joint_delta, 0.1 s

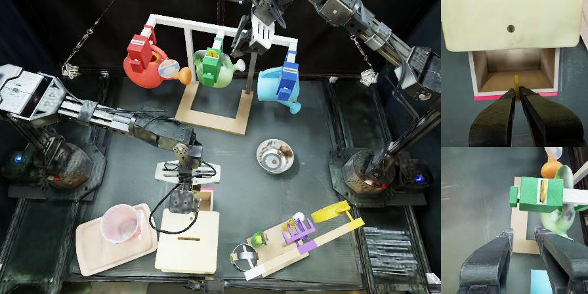R joints -34 2 -20 18 75 -26, 201 -37 354, 4 60 -80, 99 -10 -3, 20. L joints -8 11 2 -13 75 85, -98 67 146, -21 1 -98, 3 100 0, 3. Camera -317 -1 840, 45 -1 -89, 2 -100 2

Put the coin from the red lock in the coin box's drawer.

R498504483480481528499 L500500500500500500497
